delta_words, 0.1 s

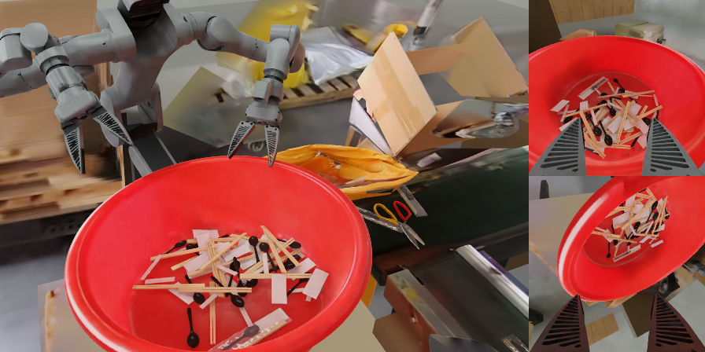R -377 554 892, 52 62 -59, 86 -39 33, 119. L -39 657 1044, -26 65 -72, -95 -3 32, 111. Camera 927, 0 56 83, 100 0 0

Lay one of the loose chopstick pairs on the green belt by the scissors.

L left 21 down 41 near 59 tipaway 7 cw 9 tipright 5 close 9
